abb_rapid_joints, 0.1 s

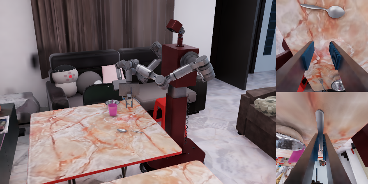R joints 135 -85 75 79 51 -108 -59, 389 -233 50, 0 54 -84, -100 1 1, 7. L joints -148 -108 145 -59 -35 110 -133, 457 134 137, 3 10 -100, 97 -26 0, 32. Camera 958 1674 834, -32 -88 -34, -94 35 0
T_ROB_R: MoveAbsJ [135.5,-84.8,74.8,79.0,50.6,-108.3,-58.8], vmax, fine, tool0;
T_ROB_R: g_MoveTo 7.4;
T_ROB_L: MoveAbsJ [-148.4,-107.6,144.9,-59.3,-34.8,110.2,-132.8], vmax, fine, tool0;
T_ROB_L: g_MoveTo 32.3;

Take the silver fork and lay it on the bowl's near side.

T_ROB_R: MoveAbsJ [135.3,-84.6,75.3,79.0,50.6,-108.4,-59.2], vmax, fine, tool0;
T_ROB_R: g_MoveTo 0.0;
T_ROB_L: MoveAbsJ [-148.1,-107.1,144.8,-59.6,-34.8,110.1,-132.5], vmax, fine, tool0;
T_ROB_L: g_MoveTo 31.1;
